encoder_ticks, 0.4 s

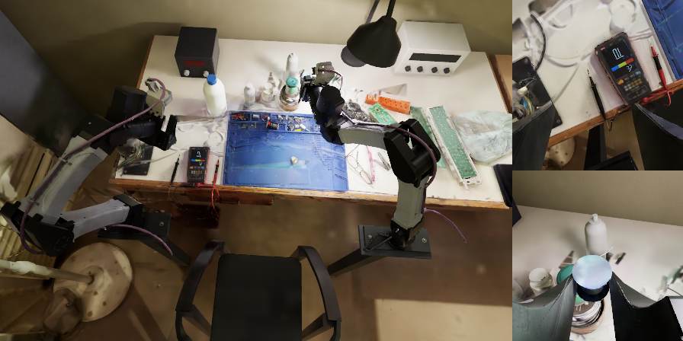R joints 40 116 71 47 26 0, 490 -113 190, 97 24 2, 24 -97 -2, 31. L joints -25 56 62 -54 0 0, 224 324 212, 61 -28 -74, -42 -91 0, 75. Camera -238 25 984, 42 2 -91, 6 -100 1
2507,3371,2857,2579,2346,2052,31,1759,2687,2751,1438,2047,2045,75

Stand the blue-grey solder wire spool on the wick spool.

2516,3477,2967,2566,2356,2051,11,1759,2687,2751,1438,2047,2045,75
